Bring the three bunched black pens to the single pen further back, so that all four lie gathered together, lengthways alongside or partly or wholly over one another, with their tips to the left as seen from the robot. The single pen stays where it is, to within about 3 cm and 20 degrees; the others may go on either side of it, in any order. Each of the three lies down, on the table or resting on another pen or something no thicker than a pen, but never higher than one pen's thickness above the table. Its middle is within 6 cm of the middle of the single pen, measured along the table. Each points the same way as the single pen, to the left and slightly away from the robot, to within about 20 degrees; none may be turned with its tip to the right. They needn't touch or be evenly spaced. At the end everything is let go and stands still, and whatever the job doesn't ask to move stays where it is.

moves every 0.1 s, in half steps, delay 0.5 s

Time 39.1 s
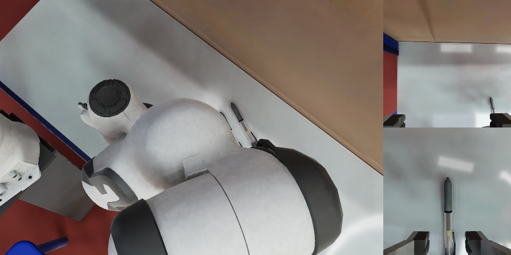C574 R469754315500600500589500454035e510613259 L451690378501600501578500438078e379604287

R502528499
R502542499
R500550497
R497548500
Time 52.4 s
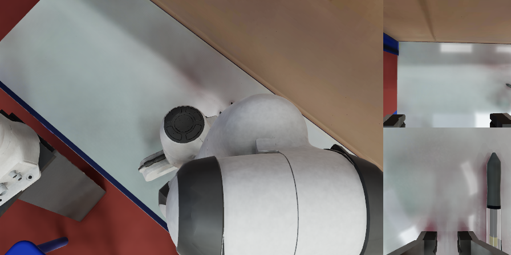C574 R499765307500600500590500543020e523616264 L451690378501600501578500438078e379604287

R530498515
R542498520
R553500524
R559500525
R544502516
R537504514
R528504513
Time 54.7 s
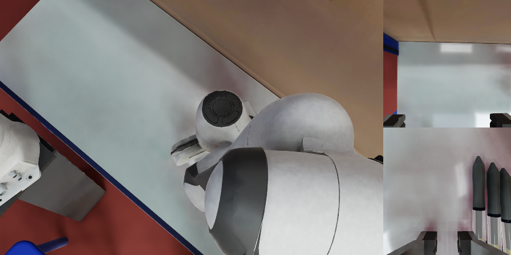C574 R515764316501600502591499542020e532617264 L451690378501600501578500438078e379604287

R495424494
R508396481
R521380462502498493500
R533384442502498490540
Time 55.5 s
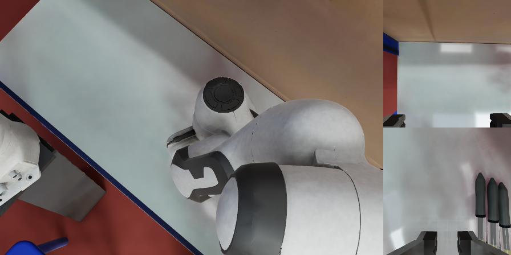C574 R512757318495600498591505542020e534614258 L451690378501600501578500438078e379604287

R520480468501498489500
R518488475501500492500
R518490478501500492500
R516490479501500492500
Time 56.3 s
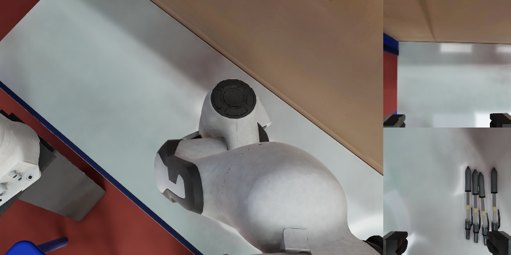C574 R515742311497600500590503543077e525603240 L451690378501600501578500438078e379604287

R503494497
hold
R494502502
R493504503
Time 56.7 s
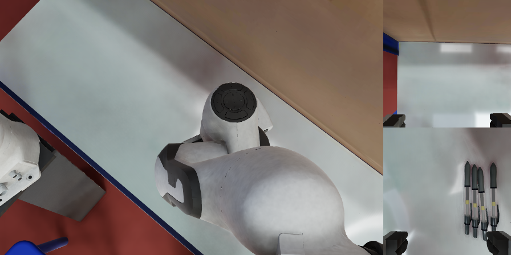C574 R516742309498600499590502543077e523602238 L451690378501600501578500438078e379604287

R495504504
R495504504
R495504504
R495504504
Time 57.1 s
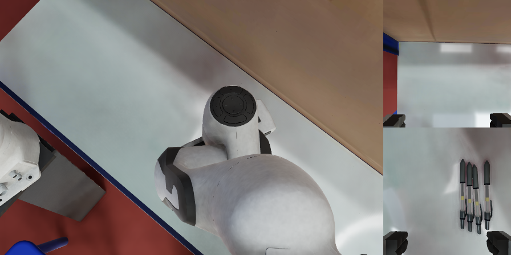C574 R518741308501600500590499543077e521601236 L451690378501600501578500438078e379604287

R495504504
R495504504
R497504503
R498504504
R498504504
R498504504
R498504504
R498502504
R500502503
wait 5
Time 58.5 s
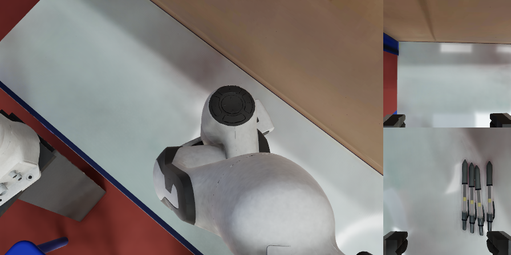C574 R517741308500600500590500543077e521601236 L451690378501600501578500438078e379604287

hold
hold
hold
hold
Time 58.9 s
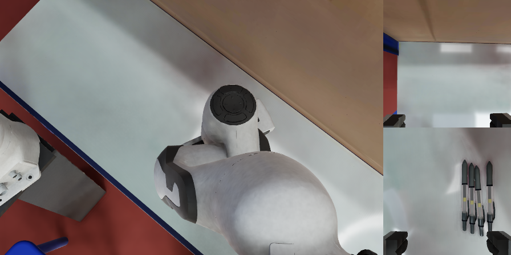C574 R517741308500600500590500543077e522602237 L451690378501600501578500438078e379604287

done
